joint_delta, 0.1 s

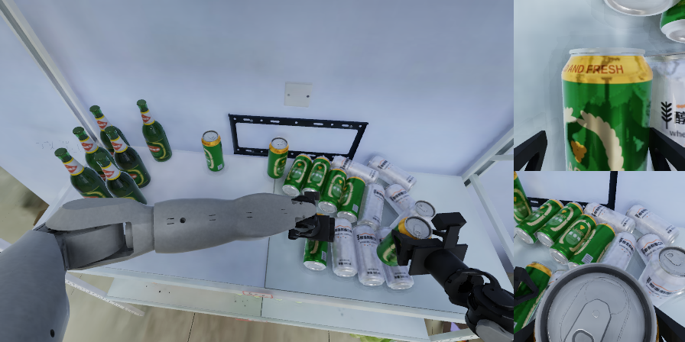R joints 18 -68 20 135 -65 -15 -38, 442 -243 225, 85 18 -50, 21 -98 1, 67. L joints 50 31 -86 -97 124 18 -54, 495 -58 47, 23 -31 -92, -8 -95 29, 80. Torso joints -37. Base. Head 8 52. Camera 149 68 767, 61 9 -79, 15 -99 0

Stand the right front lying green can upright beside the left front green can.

R500500500500500500500459 L503498500506501500502501 B500500500
